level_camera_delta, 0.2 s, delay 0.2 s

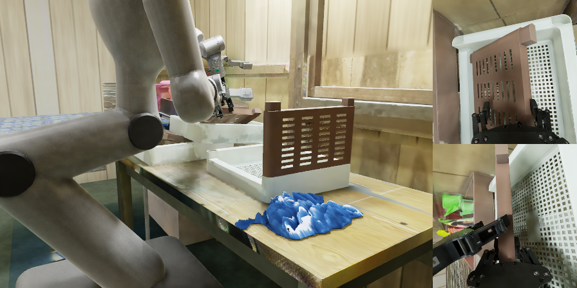R 16 143 1381, 17 43 89, 15 88 -45, 25. L 41 123 1421, 23 90 37, 43 25 -87, 70. Camera 324, 0 20 98, 100 1 0

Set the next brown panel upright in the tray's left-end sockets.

R512485487500501500475 L509466521499500500500
